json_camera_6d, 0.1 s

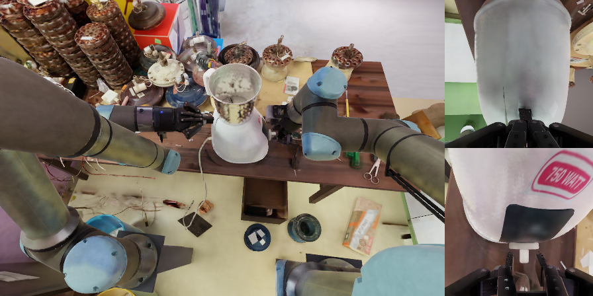R 193 -54 749, -12 27 95, 1 -96 27, 30. L -37 -90 668, 97 -3 24, -13 -89 44, 0. Camera 756, -6 -43 -90
{"right": {"position": [0.193, -0.054, 0.749], "rotation": [-0.993, -0.041, -0.114, 0.009, -0.962, 0.275], "gripper": 0.030}, "left": {"position": [-0.037, -0.090, 0.668], "rotation": [-0.198, 0.454, 0.868, -0.131, -0.890, 0.436], "gripper": 0.000}}

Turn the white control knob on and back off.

{"right": {"position": [0.192, -0.053, 0.753], "rotation": [-0.992, -0.042, -0.116, 0.008, -0.961, 0.276], "gripper": 0.030}, "left": {"position": [-0.037, -0.090, 0.668], "rotation": [-0.198, 0.455, 0.868, -0.131, -0.890, 0.436], "gripper": 0.000}}
